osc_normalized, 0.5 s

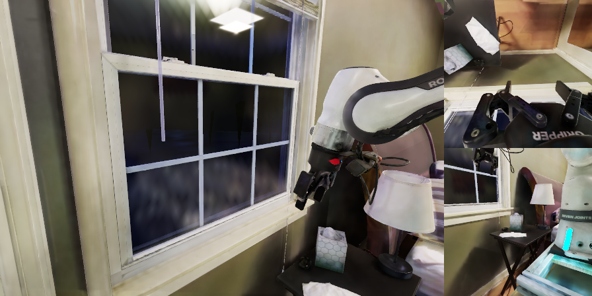R 470 16 421, 21 3 -98, 5 100 4, 89. Camera 224 542 680, 74 -65 -20, -66 -75 1

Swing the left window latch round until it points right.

[0.224, 0.167, 0.349, 0.019, -0.187, 0.072, 0.21]
